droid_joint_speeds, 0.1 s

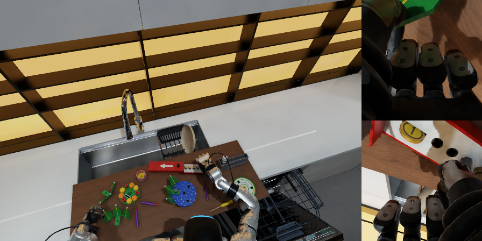R joints -67 -36 58 2 -37 28 44, 399 -45 78, 6 3 -100, -89 -45 -7, 13, tips 15 -93 141, 11 -117 139, 12 -90 92, 28 -90 92, 44 -95 87. L joints 35 62 61 9 -5 21 -67, 155 425 86, 22 -70 -68, 68 61 -41, 3, tips -4 104 130, -7 119 129, 0 97 84, 14 99 85, 28 102 82. Camera -56 61 1038, 63 1 -78, 1 -100 -1

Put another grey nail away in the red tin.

[0.00, 0.00, 0.00, 0.00, 0.00, 0.00, 0.00, 1.00, 0.000, 0.000, 0.000, 0.000, 0.000, 0.000, 0.000, 0.000, 0.000, 0.000, 0.000, 0.000, 0.000, 0.000, 0.000, -0.02, -0.08, -0.09, 0.02, 0.01, -0.07, 0.08, 1.00, 0.000, 0.000, 0.000, 0.000, 0.000, 0.000, 0.000, 0.000, 0.000, 0.000, 0.000, 0.000, 0.000, 0.000, 0.000]
